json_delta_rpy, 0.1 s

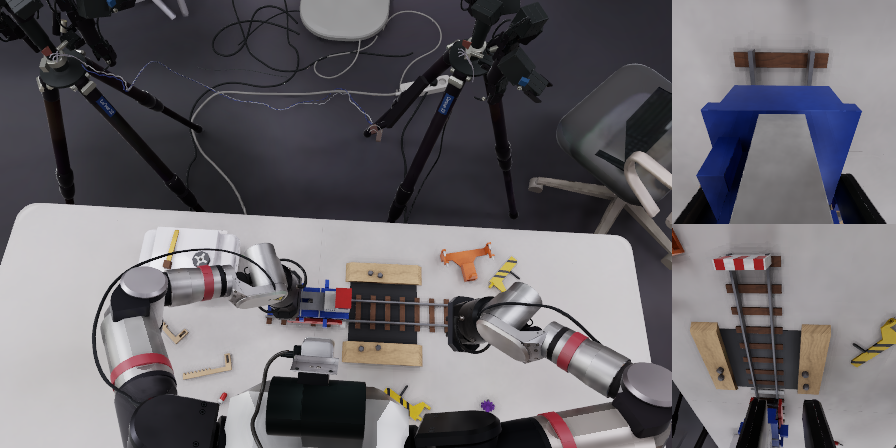R 262 -278 195, 7 24 -97, -100 2 -7, 23. L 328 98 100, 1 -14 -99, 100 0 1, 76. Camera 46 -34 1358, 37 2 -93, 5 -100 -1

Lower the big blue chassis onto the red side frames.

{"right": {"grip": 0.28}, "left": {"position": {"x": 0.2, "y": 0.3, "z": -0.4}, "grip": 0.40}}
